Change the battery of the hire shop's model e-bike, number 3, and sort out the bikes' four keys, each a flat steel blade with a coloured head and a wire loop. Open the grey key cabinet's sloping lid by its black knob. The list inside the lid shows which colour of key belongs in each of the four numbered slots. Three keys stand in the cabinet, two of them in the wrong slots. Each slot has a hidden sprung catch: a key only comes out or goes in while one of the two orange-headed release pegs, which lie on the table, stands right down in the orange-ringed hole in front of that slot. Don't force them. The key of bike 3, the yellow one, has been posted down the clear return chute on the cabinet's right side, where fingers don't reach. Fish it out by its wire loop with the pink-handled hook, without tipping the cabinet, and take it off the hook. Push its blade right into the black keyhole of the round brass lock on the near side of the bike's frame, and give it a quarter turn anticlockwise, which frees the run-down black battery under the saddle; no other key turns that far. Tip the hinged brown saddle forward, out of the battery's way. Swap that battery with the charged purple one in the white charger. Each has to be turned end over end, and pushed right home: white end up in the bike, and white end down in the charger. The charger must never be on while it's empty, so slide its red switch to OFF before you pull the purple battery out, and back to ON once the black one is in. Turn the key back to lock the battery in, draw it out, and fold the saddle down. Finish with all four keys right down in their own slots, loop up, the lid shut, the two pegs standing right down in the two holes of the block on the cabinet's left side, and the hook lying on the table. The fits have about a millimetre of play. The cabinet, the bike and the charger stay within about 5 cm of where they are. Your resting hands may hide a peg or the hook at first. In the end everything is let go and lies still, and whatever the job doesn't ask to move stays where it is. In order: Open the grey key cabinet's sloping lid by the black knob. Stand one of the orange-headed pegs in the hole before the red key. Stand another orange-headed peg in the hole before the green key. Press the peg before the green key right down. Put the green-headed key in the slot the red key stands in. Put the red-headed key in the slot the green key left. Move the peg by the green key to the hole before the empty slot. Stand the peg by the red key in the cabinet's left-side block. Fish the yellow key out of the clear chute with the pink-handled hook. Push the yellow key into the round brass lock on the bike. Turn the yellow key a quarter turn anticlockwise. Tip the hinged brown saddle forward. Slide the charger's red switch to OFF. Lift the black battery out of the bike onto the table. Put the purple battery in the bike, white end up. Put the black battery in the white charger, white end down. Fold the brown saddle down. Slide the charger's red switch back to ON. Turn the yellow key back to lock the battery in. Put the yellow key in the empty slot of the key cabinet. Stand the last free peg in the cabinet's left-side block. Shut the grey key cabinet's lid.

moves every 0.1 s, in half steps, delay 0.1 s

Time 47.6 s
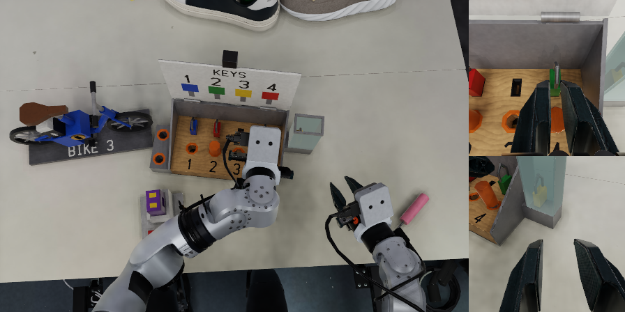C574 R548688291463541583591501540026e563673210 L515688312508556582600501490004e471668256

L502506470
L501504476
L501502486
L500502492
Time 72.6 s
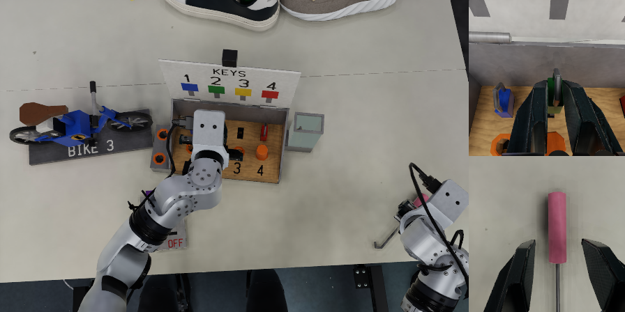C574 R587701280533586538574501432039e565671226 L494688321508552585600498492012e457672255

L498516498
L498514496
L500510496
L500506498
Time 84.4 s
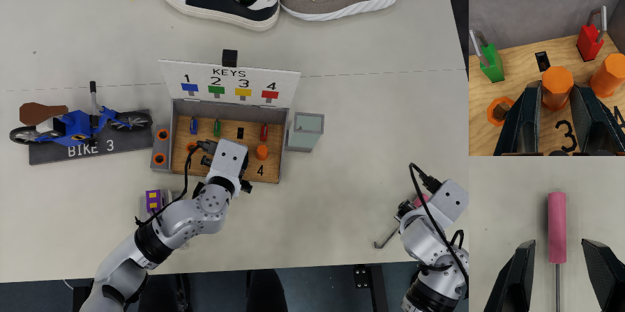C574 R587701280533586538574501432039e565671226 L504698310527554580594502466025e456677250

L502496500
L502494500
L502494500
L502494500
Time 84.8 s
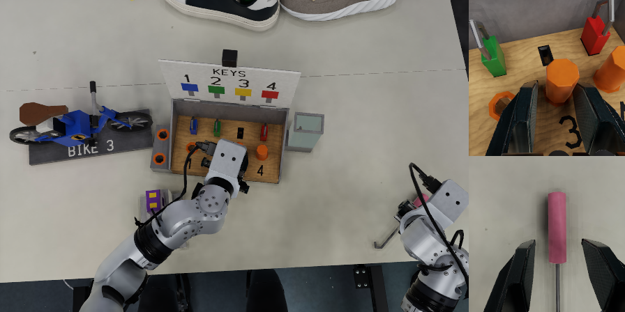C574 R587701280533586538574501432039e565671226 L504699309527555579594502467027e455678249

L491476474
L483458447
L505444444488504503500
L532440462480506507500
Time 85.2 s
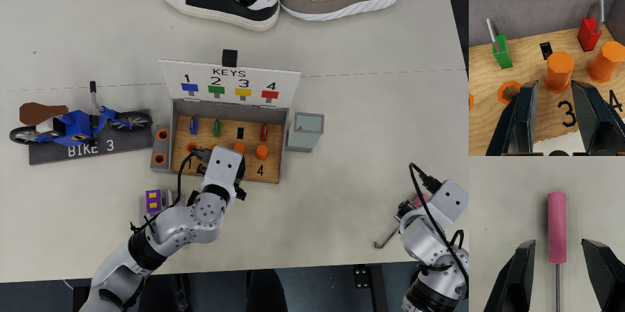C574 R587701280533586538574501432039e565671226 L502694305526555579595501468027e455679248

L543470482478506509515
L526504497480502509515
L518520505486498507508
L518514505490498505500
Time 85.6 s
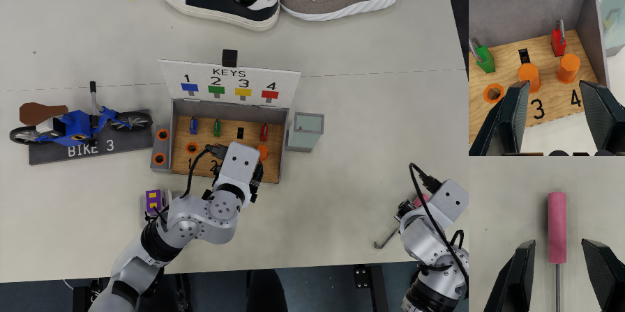C574 R587701280533586538574501432039e565671226 L509688302527563573594500465041e463675252

L518512505492498506500
L516510505494500506500
L514510505494498504500
L516508505494498504500
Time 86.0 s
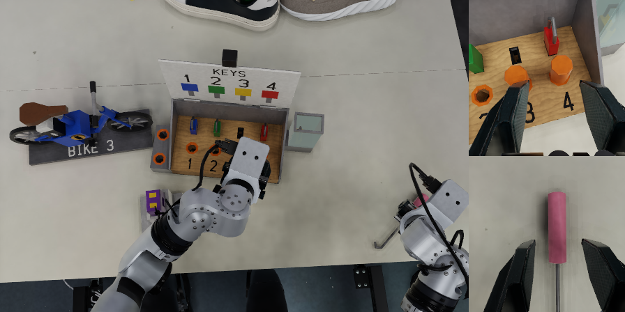C574 R587701280533586538574501432039e565671226 L512690303524567570594501466041e466672254

L514506503496500504500
L506504502
L502504500
hold
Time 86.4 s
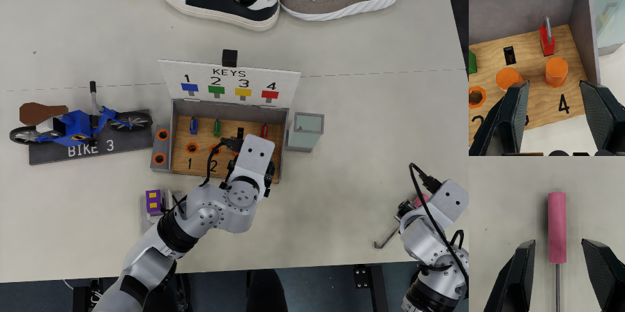C574 R587701280533586538574501432039e565671226 L513691303523569568594501467041e468671254

hold
hold
hold
hold
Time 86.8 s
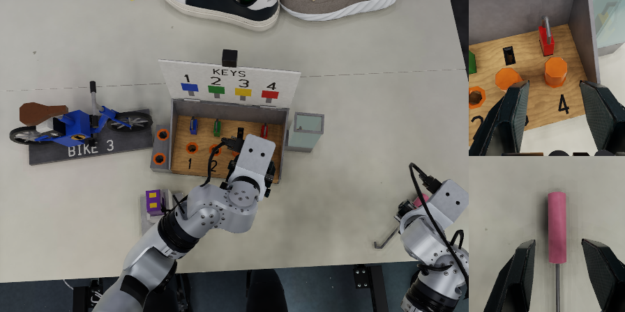C574 R587701280533586538574501432039e565671226 L513691303523569568594502467041e468671254

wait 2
L505514510
L511528521
L513536529
L512540531
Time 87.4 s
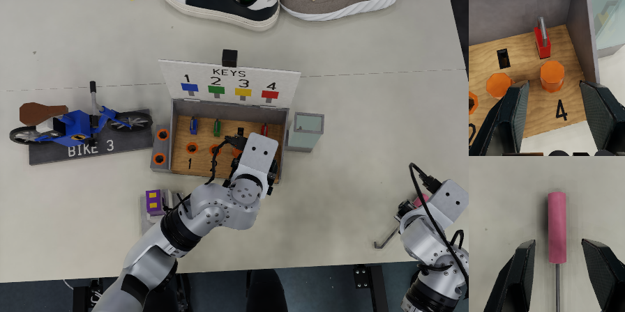C574 R587701280533586538574501432039e565671226 L515693305524569568594501466041e468670255

L509526520
L501514510
L498504504500500500460
L500500502500500498460
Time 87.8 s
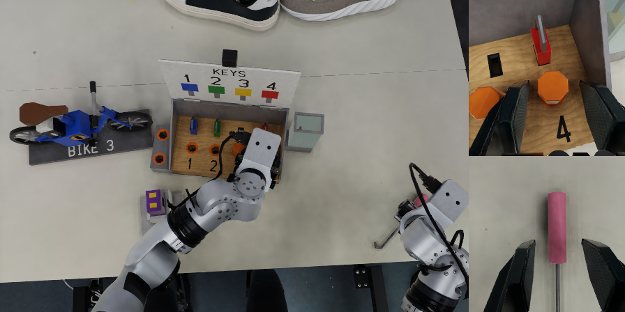C574 R587701280533586538574501432039e565671226 L516698308523570568594502466034e469669255

L498500502500500500473
L500500500500500500481
L500500500500500500481
L500500500500500500481
L500490500
L500482500
L500474500
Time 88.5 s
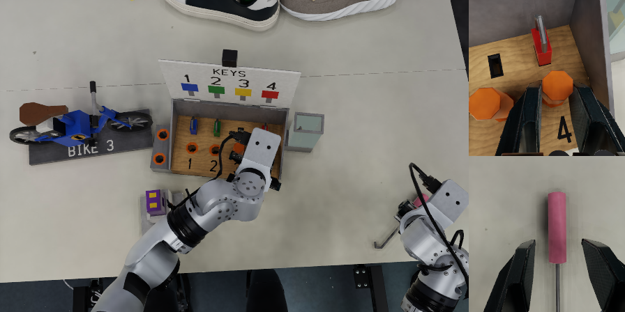C574 R587701280533586538574501432039e565671226 L516697308523570568594502466020e469669256

L502470500
L500460500
L500452500
L502446500
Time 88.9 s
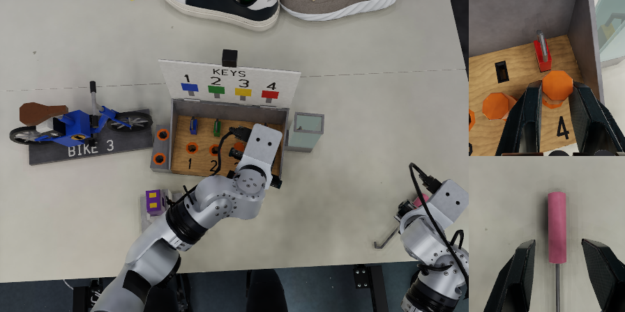C574 R587701280533586538574501432039e565671226 L516692309523569568594502466020e470667257

L502450496
L502468496
L500486498
L471466511500502498490
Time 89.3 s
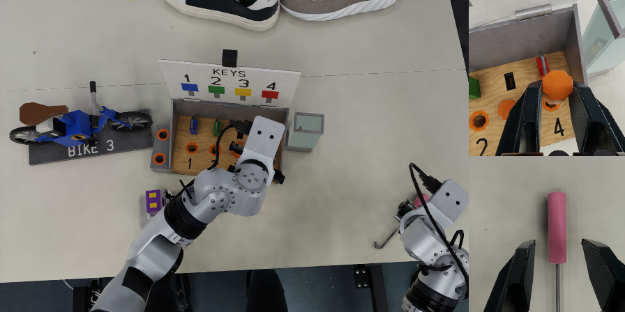C574 R587701280533586538574501432039e565671226 L516685309523569568594502466020e470663258

L441434523504504498490
L425430526504504498490
L433446519504508496490
L437458517502508498490
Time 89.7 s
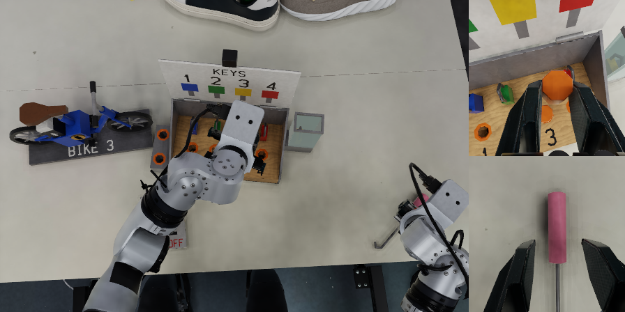C574 R587701280533586538574501432039e565671226 L507676313524568570594502465020e465660261

L431468515502506498490
L429476510
L425482508502504500490
L424490504
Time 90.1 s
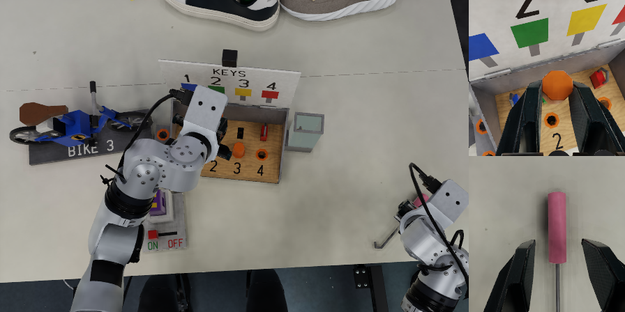C574 R587701280533586538574501432039e565671226 L493671316525567570593503464020e456658262

L424496500e430488490
L422500498498502500490e427486486
L428514496498502502490
L442530493494502500490
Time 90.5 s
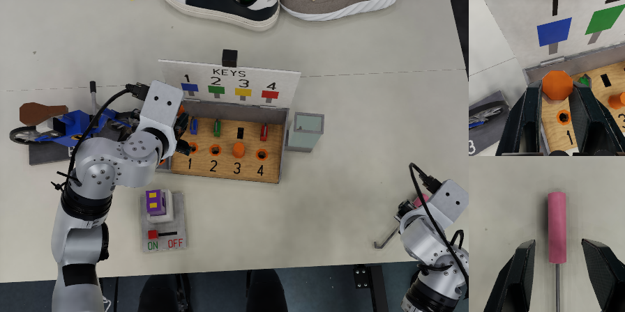C574 R587701280533586538574501432039e565671226 L478670317524567570593504464020e444656261

L438534497
L456520500498498502490e459494480
L476524505e471496486
L496532506498498498490
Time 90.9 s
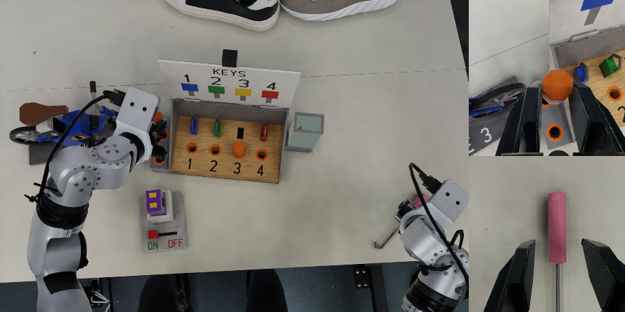C574 R587701280533586538574501432039e565671226 L469676316523569568593504464019e436657257

L500534506
L490528507
L492522508500496500490
L494514508
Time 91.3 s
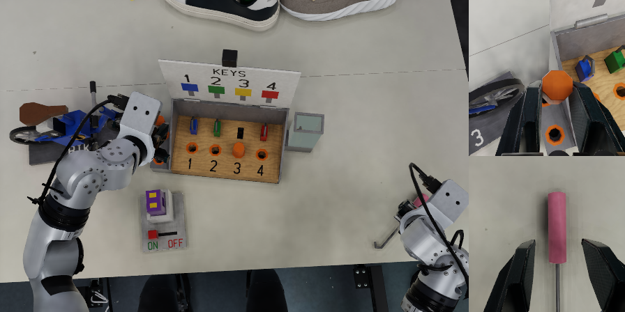C574 R587701280533586538574501432039e565671226 L469682317524570567593502464019e435658256

L492514508
L492516506498496498490
L490516505
L490514505
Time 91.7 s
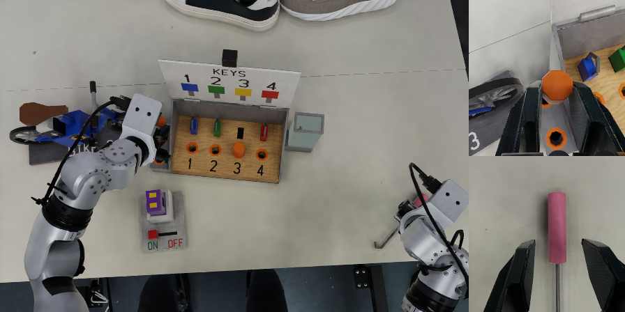C574 R587701280533586538574501432039e565671226 L469685317524570567593502464019e435659255

L492508506
L492502506
L492498504
L494498504
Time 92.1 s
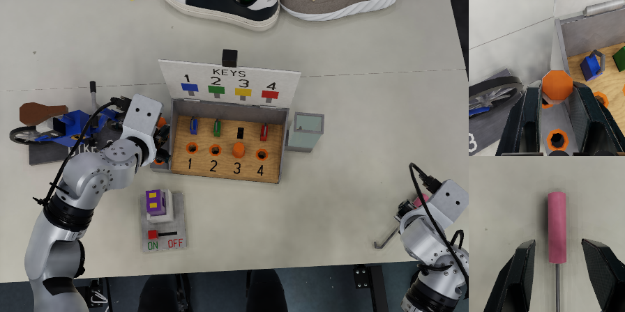C574 R587701280533586538574501432039e565671226 L469687317524571566593501464019e435660255

L494498502
L494498502
L496496502
L498496502
hold
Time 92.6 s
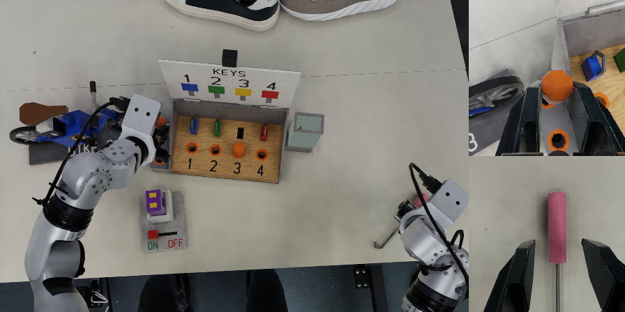C574 R587701280533586538574501432039e565671226 L468687318524570567594501465019e435660255

hold
L492506500
L486514499502498500490
L488530499
L498534500
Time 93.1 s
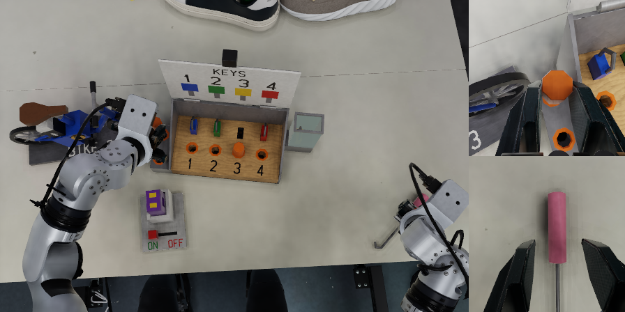C574 R587701280533586538574501432039e565671226 L466688318523570567594501467019e434661254

L502530502
L504524502
L504524500
L502524498
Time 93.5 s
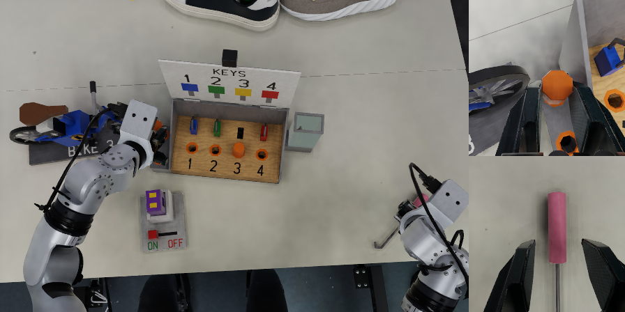C574 R587701280533586538574501432039e565671226 L466693318524569568594501466019e433663253

L502524498
L500524498
L500524498
L498522498
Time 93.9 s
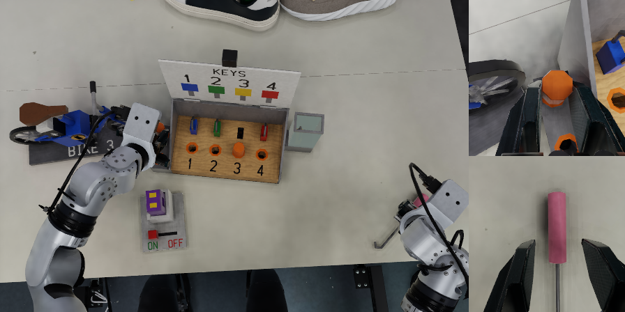C574 R587701280533586538574501432039e565671226 L467696318524569568594501466019e434664252

L500516498
L500512498
L500508498
L500506498
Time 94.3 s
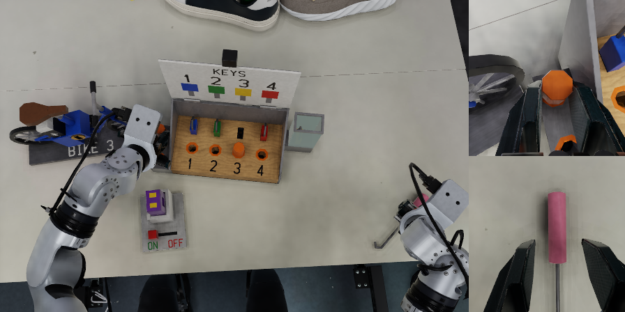C574 R587701280533586538574501432039e565671226 L467697318524569568594501466019e434665252

L500506498
L500506498
L500506498
L500504498
hold
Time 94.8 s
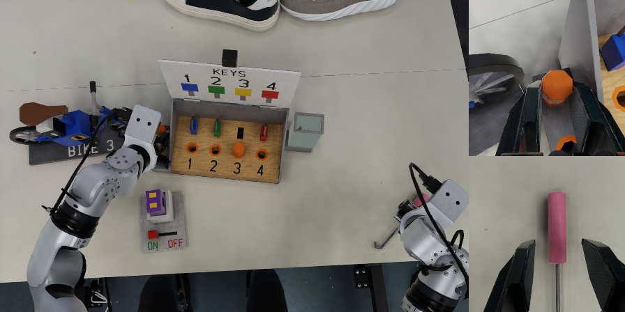C574 R587701280533586538574501432039e565671226 L467698318524569568594501466019e434665252

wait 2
L500506498
L500510498
L500508498
L498508498
L498508498
L498508498
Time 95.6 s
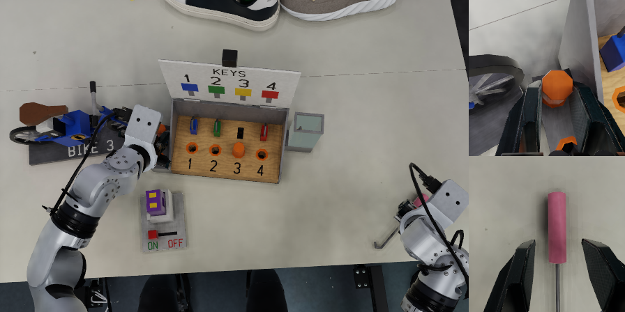C574 R587701280533586538574501432039e565671226 L467698318524569568594501466020e434665252

L498508498
L498508498
L498508498
L498508498
L498508496
L498508496
L498508498
L498508496
L498508498
R508516506 L498506498
R515534515 L498506496
R521546517 L498506496496500500514
R521552517 L498506498498498500508
R516538509 L498506496498498500505
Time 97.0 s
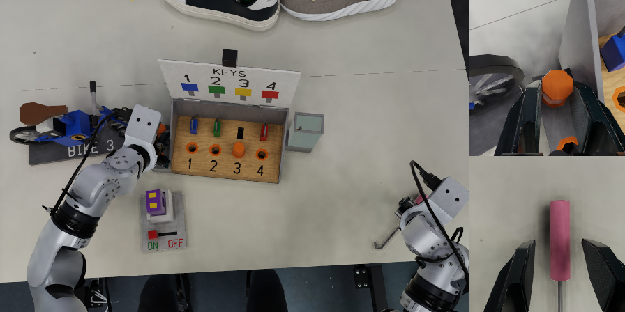C574 R589706283532586539574503432039e565671227 L466698318523569568594502466024e434665252

R508520504 L506496500
R502506500500500500461 L506492502
R500506498498498500461 L504492502
R496506500500498502475 L504492502
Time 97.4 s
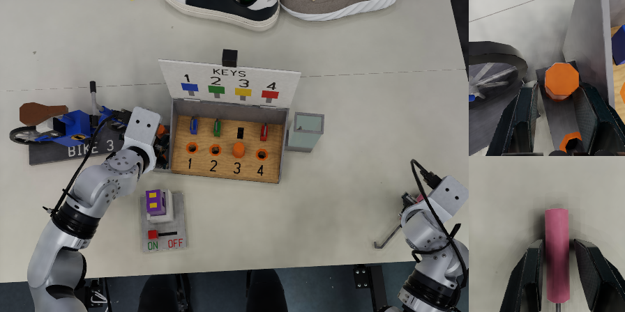C574 R591709283534586538573502432022e565671228 L466700318522570568594502467027e434665251

R498504498498498500483 L504492502
R496504498498500502483 L504494502
R496504498498500502483 L502496502
R498504498 L499474482500502498500
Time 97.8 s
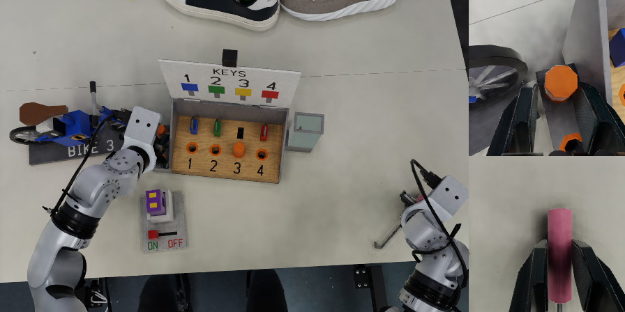C574 R591709284533586539573502432018e565671228 L466699318522570568595502467026e434665251

R498504498 L496452462502504498500
R498504498 L497442450502506498500
R498504498 L512444459510510495500
R498504498 L536442468517516489500
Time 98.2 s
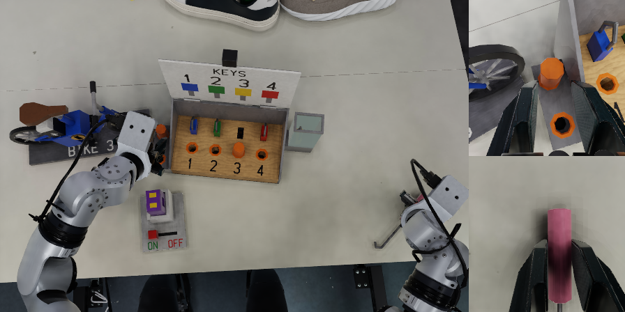C574 R591709284533586538573502432018e565671229 L466691312526568569593500464026e430665249

L537456480516514491500
R496474504504498498490 L539464480518514491500
R494444510508496496490 L543470476521514489500
R493436516510496497490 L539474478519512489500
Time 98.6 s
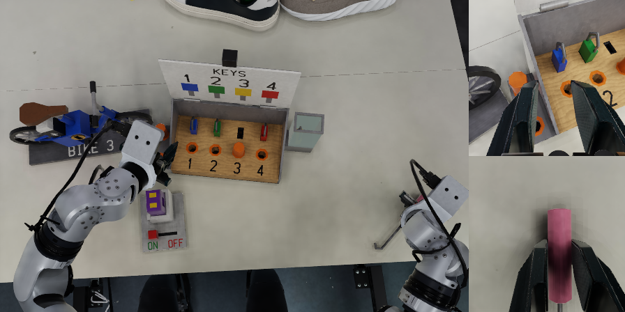C574 R590708283533587537574501433018e565671229 L474682308538558572589498455026e429666247

R488434535522494491490 L543476474523514489500
R483438549533492484490 L552478469525516487500
R488448543531494486490 L539484476521512489500
R488448539531494484490 L544488470521512489534
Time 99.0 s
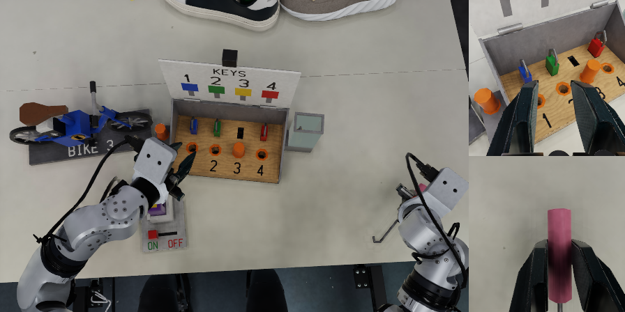C574 R587701288534581548577505437018e564671229 L483677302550544574584497445026e429670244

R484442543535494484490 L550494462523514487534
R486450537531494486490 L542496466519512489520
R484444537531494486490 L544496464521512489500
R480440537533494484490 L548500454521512487500
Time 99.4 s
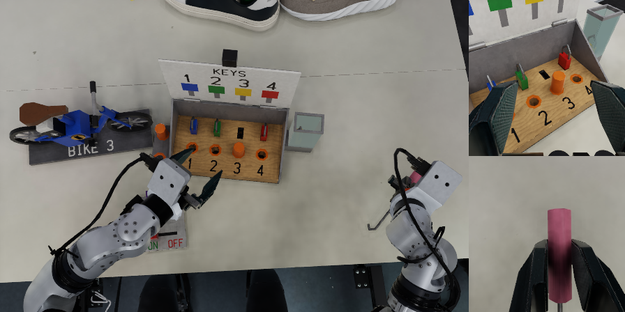C574 R584695294537570561581508441018e562674228 L491675296559531574579498438059e430674240

R478448533529494485490 L542504458519512489500
R476442533531494484490 L540504454521512487500
R474436535535492484490 L545510446523514485500
R477444529531494486490 L541510450519512487500
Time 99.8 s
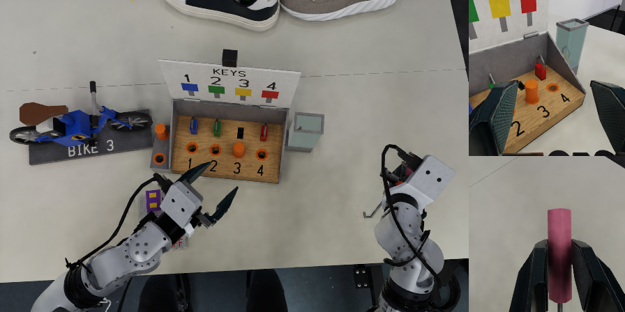C574 R579688299539557572584511447018e561676228 L499675289567517572574499432059e431678234

R475438529533494486490 L523504471512508495500
R466428532537492484490 L509502486
R475440527531492486490 L502508492
R471436527533492486490 L500510494
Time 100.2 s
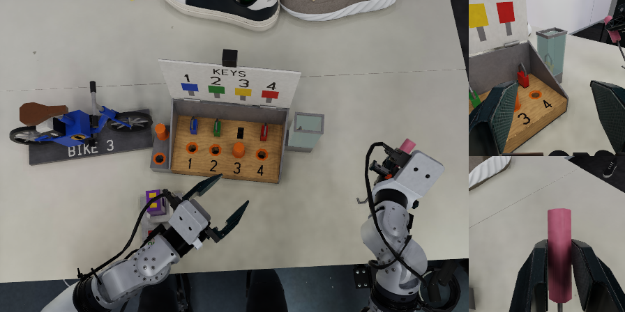C574 R574680304538542582587513453018e559677228 L502675285571508570570500429059e432681230

R467428528537492484490 L500510494
R473440521531494488490 L500512494
R469434520533492486490 L500508496
R463426522537490484490 L500504498
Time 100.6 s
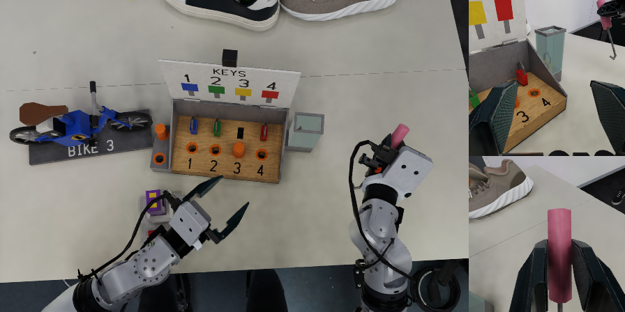C574 R569672308536526590590513459018e558679228 L503676284571509570570500429059e432681230

R471438519531492488490
R467432516533492488490
R461426518537490486490
R467436514531494488490
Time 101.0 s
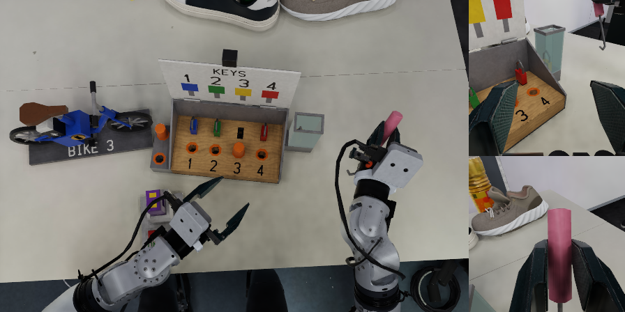C574 R564664311532509594593512467018e557679229 L503676284571509570570500429059e432681230

R467434512533492486490
R459428514537490484490
R447418515545486482490
R443422515547486482490
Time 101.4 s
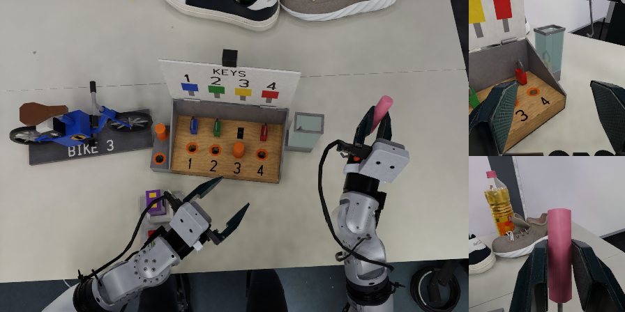C574 R557655314526490596596510475018e556680232 L503676284571509570570500429059e432681230

R462444508533492488490
R462454506531492488490
R458460504531490488490
R456462504531490488490
